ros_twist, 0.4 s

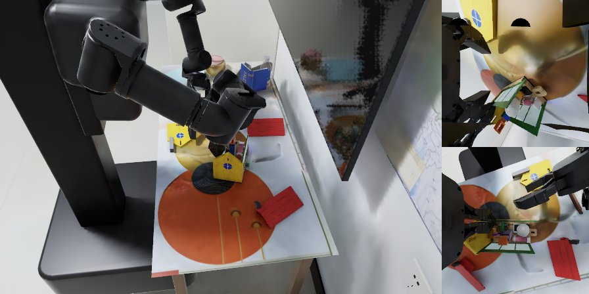R 263 -14 106, 0 2 -100, 96 -29 0, 3. L 202 97 58, -12 -76 -64, 57 -59 58, 104. Camera 194 -895 1032, 7 70 -71, 100 -9 0

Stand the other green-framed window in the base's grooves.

right_twist: {linear: {x: -0.002, y: -0.011, z: -0.003}, angular: {x: 0.00, y: 0.00, z: 0.00}}
right_gripper: {position: 0.000}
left_twist: {linear: {x: 0.000, y: 0.000, z: 0.000}, angular: {x: 0.00, y: 0.00, z: 0.00}}
left_gripper: {position: 0.104}
